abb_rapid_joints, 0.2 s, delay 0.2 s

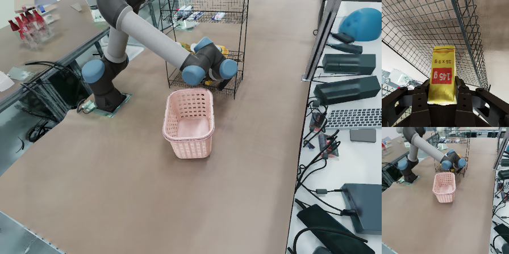R joints -180 -55 88 -76 -58 -1, 486 267 97, -62 52 -58, -36 -85 -38, 30. Camera 883 -595 763, -35 56 -75, 90 42 -11
MoveAbsJ [-179.6,-55.4,87.7,-75.7,-58.3,-1.4], vmax, fine, tool0;
g_MoveTo 29.7;

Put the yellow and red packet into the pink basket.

MoveAbsJ [-182.7,-54.4,77.1,-61.6,-63.0,-16.6], vmax, fine, tool0;
g_MoveTo 0.2;
